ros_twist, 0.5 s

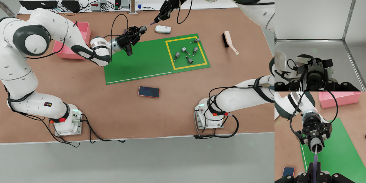R 434 -117 433, -7 58 -81, 98 -13 -17, 10. L 430 -39 364, 12 -86 49, 99 10 -7, 32. Camera -174 26 1018, 31 -2 -95, -4 -100 1

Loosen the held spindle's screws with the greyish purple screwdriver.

right_twist: {linear: {x: -0.002, y: -0.002, z: -0.003}, angular: {x: 0.03, y: -0.27, z: 0.17}}
right_gripper: {position: 0.000}
left_twist: {linear: {x: -0.004, y: 0.002, z: 0.003}, angular: {x: -0.06, y: 0.50, z: -0.30}}
left_gripper: {position: 0.000}
